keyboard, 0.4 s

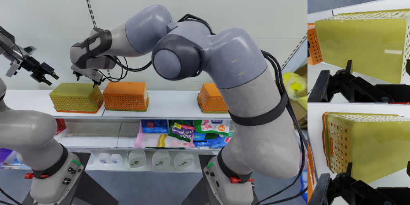R -415 447 635, -54 84 5, -84 -54 3, 88. L -613 443 651, 54 84 -2, -84 54 9, 88. Camera 643, -1 69 72, 100 1 0

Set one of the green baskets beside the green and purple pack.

L> w1
